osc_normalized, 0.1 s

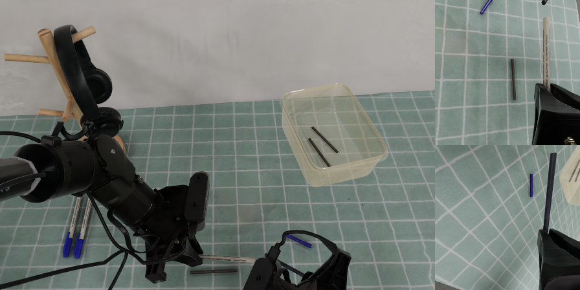R 177 -85 113, 53 -25 -81, 69 -42 59, 4. L 228 91 101, -22 -49 -85, -98 9 20, 8. Camera 35 38 641, 60 2 -80, -1 -100 -4

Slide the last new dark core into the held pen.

[-0.003, 0.011, -0.004, 0.001, 0.000, 0.013, 1.00, 0.000, 0.000, 0.000, 0.000, 0.000, 0.000, 1.00]
